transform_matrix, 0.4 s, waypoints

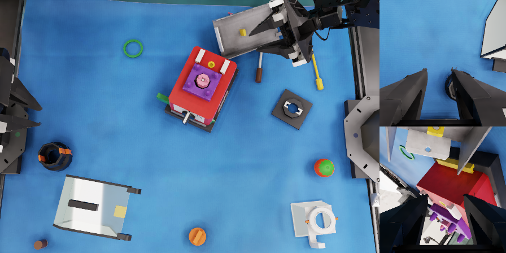R 202 -155 108, 1 76 -65, -65 -49 -58, 34. L -9 265 229, 0 -50 -86, -100 -1 0, 22. Camera -153 3 790, 22 -1 -97, 1 -100 1
right matrix: 0.764 -0.645 0.007 0.202 -0.424 -0.494 0.759 -0.155 -0.486 -0.583 -0.651 0.108; gripper: 0.034
left matrix: 0.008 -1.000 -0.001 -0.009 -0.865 -0.007 -0.502 0.265 0.502 0.005 -0.865 0.229; gripper: 0.022

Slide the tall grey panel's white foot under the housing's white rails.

right matrix: 0.563 -0.816 0.133 0.247 -0.597 -0.290 0.748 -0.179 -0.572 -0.500 -0.650 0.085
left matrix: 0.017 -1.000 -0.003 -0.009 -0.870 -0.014 -0.493 0.262 0.493 0.011 -0.870 0.226; gripper: 0.024
